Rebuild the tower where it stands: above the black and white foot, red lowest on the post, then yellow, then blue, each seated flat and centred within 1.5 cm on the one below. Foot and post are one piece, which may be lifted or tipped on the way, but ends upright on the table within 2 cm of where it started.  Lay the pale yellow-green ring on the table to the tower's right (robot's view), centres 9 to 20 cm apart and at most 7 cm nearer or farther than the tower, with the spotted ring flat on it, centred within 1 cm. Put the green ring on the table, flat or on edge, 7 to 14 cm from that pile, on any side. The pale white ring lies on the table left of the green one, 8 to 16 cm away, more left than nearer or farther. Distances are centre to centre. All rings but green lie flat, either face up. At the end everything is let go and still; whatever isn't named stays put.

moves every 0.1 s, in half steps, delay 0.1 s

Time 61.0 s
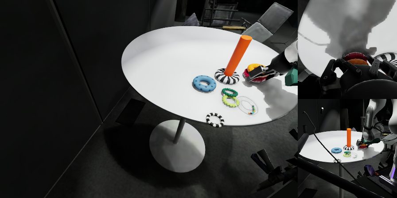C547 R629605380495591542401500488087e637456299

R490362497500506500490
R485336493500512500490
R481322486500516500490
R482364476499514502490
R476368468499516504490
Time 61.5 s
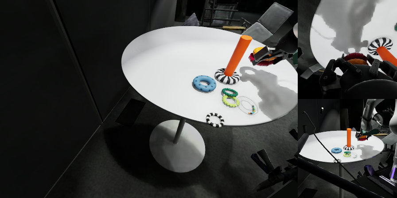C547 R628584385499590543400502493087e640446286

R478372464498512506490
R480360469498508506490
R477346466498494506490
R479336464500482506490
R457372464500480506490
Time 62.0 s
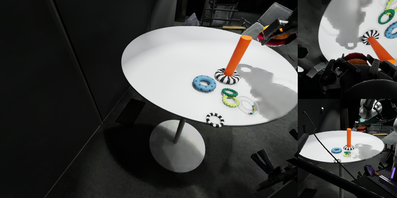C547 R624562384501591542400502497087e647437269

R432412463499480504490
R428454463499484502490
R413486469498488499490
R415500476498492499490
R419502484
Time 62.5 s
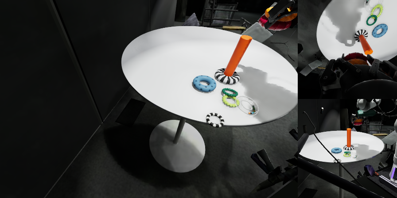C547 R614548380496591542401500489087e654434258

R428506490
R440508496
R452510498
R461508498
R466506500
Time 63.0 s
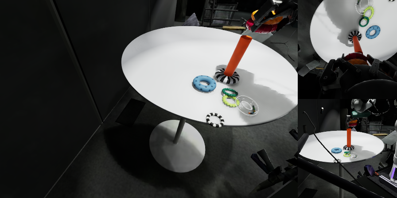C547 R603550378495591541401500488087e651434260

R473502500
R475502499
R475504499
R473506498
R473506498
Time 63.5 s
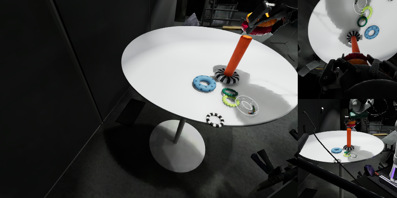C547 R600552378496591541401501488087e648435262

R477502499
R481500500
R485496500
R485494500
R485494500
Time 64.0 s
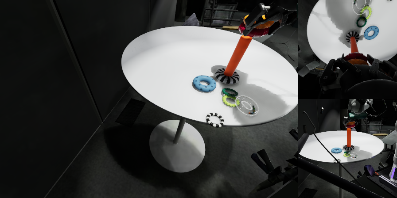C547 R598553378496591541401501488087e647435263

R485494500
R486494498
R486494498
R486494498
R486494498
R488494498
R488496498
R494496500
R498496501
hold
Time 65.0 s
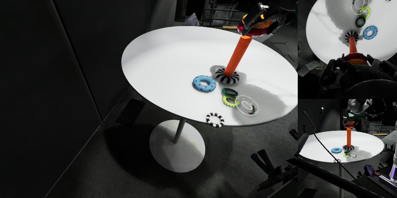C547 R597553378496591541401501488087e646435263

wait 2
R500510506
R500524513
R501540511
R500552506
R499560504
R498560501
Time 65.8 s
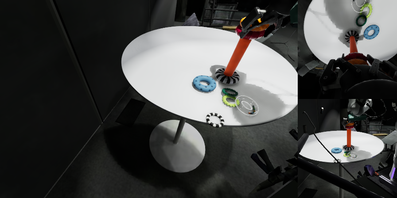C547 R597557379495591542401501487087e644436266

R500560500
R501560498
R502570499
R502580501
R504594501
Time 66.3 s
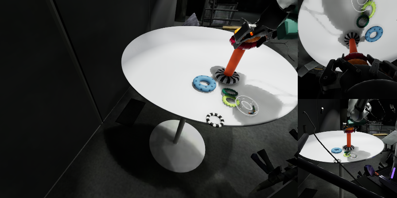C547 R596567380495591542401501487087e637439272

R503602503
R505588504
R508586502
R507578504
R506562506
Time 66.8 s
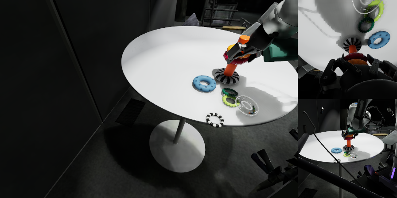C547 R595583379495591541401501486086e629445280

R505556504
R505550504
R503544503
R503536503
R504530501
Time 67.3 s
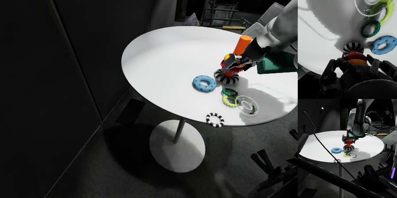C547 R596592378495591541401501486086e623450285

R504526501
R504524501
R504518501
R504518501
R506520500
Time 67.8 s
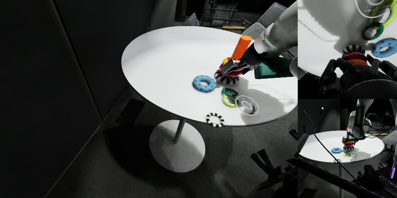C547 R596596378495591541401501486086e620453287

R506520500
R506516500
R506512502
R506508502
R503504503
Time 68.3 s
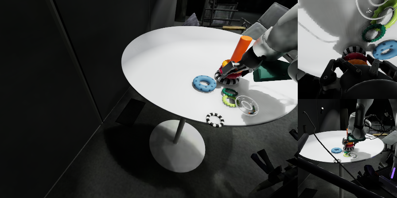C547 R596598377495591541401501486086e619454288

R503504503
R503502503
R505504504
R506504502
R506504502
R506504502
R506504502
R506502502
R506502502
R504502501
hold
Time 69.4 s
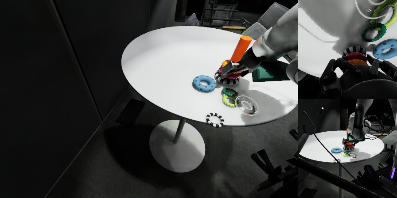C547 R596599377495591542401500488086e618455288

hold
hold
hold
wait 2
R502500499500498500514
hold
